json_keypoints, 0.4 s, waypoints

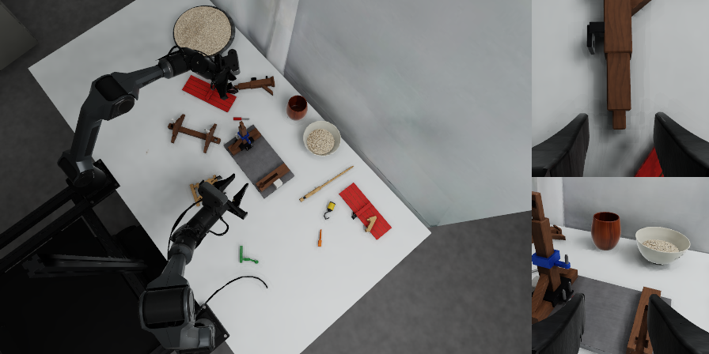R 349 -40 154, 94 22 -27, 24 -97 4, 44. L 570 284 37, 43 -24 -87, -51 -86 -1, 45. Camera 259 -277 1132, 16 20 -97, 77 -64 0
{"right": {"points": [236.6, -67.0, 186.7, 341.3, -9.5, 152.6, 356.6, -71.1, 155.2]}, "left": {"points": [519.1, 313.3, 141.2, 554.0, 256.3, 36.4, 586.7, 312.0, 36.9]}}

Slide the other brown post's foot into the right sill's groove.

{"right": {"points": [236.6, -66.6, 187.0, 341.4, -9.4, 152.7, 356.5, -71.1, 155.1]}, "left": {"points": [524.4, 310.9, 132.9, 560.1, 254.4, 28.3, 592.3, 309.4, 29.0]}}
